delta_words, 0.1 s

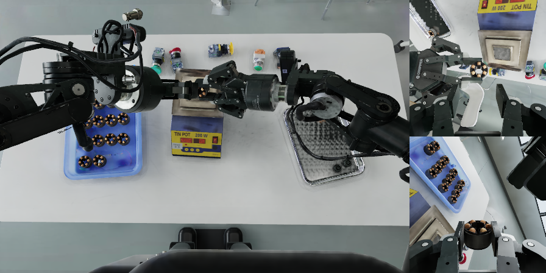R -21 618 289, -89 39 24, -25 -85 46, 34. L -59 556 263, 46 80 38, -89 39 24, 51. Camera 859, -2 96 28, 100 3 0

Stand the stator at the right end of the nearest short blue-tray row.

R down 1 away 1 tipnear 23 cw 10 tipleft 6 close 12 L right 7 down 18 away 4 tipaway 1 open 1
